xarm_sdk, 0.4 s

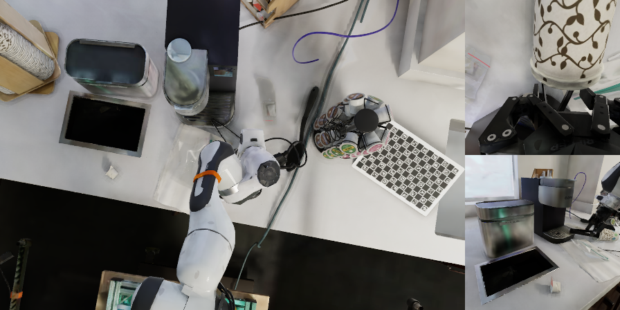R 605 -91 50, 29 30 -91, -80 60 -6, 70. Camera 442 -100 1526, 9 1 -100, 16 -99 1
arm.set_servo_cartesian([605.4, -90.7, 49.5, -176.2, 24.4, -125.1])
arm.set_gripper_position(674)

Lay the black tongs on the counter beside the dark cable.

arm.set_servo_cartesian([609.6, -91.5, 46.7, -176.2, 24.5, -125.1])
arm.set_gripper_position(259)
